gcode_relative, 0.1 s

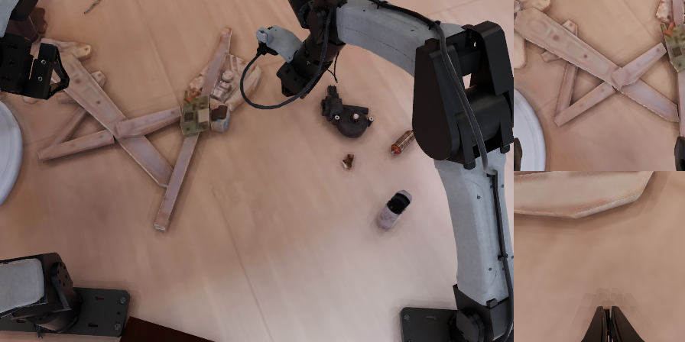R 436 -27 35, 12 32 -94, 86 -50 -6, 6. L 269 339 249, 48 -9 -87, -18 -98 0, 97. Camera -115 6 709, 48 2 -88, 6 -100 0

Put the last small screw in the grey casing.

T1 G91 G1 X-11.4 Y-8.2 Z2.5 A-0.9 B0.6 C-0.5 S0.0
T2 G91 G1 X0.0 Y0.0 Z0.0 A0.0 B0.0 C0.0 S98.2
